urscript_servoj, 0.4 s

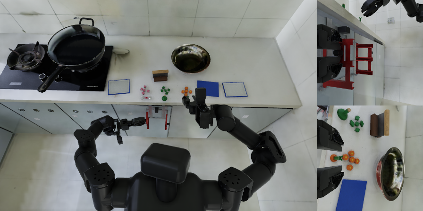R joints -54 -55 43 -129 -115 38 -72, 517 -145 70, 81 13 -58, 16 -99 0, 32. L joints -55 40 -89 -44 -66 -48 68, 456 141 -162, 24 -97 1, 0 -1 -100, 14. Camera -13 26 961, 47 1 -88, 3 -100 0
servoj([-0.9402, -0.9657, 0.7523, -2.2564, -2.0115, 0.6657, -1.2562]) # right
rq_move(155) # right
servoj([-0.9617, 0.7065, -1.5503, -0.7668, -1.1560, -0.8399, 1.1920]) # left
rq_move(212) # left

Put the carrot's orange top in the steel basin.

rq_move(151) # right
servoj([-1.0375, 0.5306, -1.6643, -0.4704, -1.3248, -0.9041, 1.4578]) # left
rq_move(255) # left
